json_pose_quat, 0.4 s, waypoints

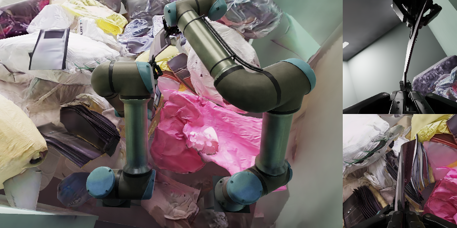R 667 48 519, -3 50 -86, 14 -85 -50, 3. L 624 123 409, 93 -11 35, 5 -91 -40, 3. Camera -113 -13 1144, 48 3 -88, 4 -100 -1
{"right": {"position": [0.667, 0.048, 0.519], "rotation": [0.260, -0.963, -0.071, -0.006], "gripper": 0.003}, "left": {"position": [0.624, 0.123, 0.409], "rotation": [0.136, -0.547, 0.158, -0.811], "gripper": 0.003}}

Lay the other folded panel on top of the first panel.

{"right": {"gripper": 0.020}, "left": {"position": [0.625, 0.123, 0.409], "rotation": [0.136, -0.546, 0.156, -0.812], "gripper": 0.000}}
